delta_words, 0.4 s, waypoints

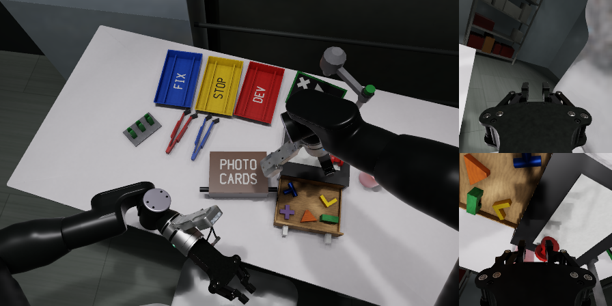R 241 736 262, 38 93 0, -24 9 97, 26. L 32 687 -29, 76 1 -65, -57 -46 -68, 20. Camera 855, 0 93 37, 100 0 0

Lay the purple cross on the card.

R left 32 down 14 near 31 tipnear 5 ccw 25 tipleft 7 close 2 L open 1
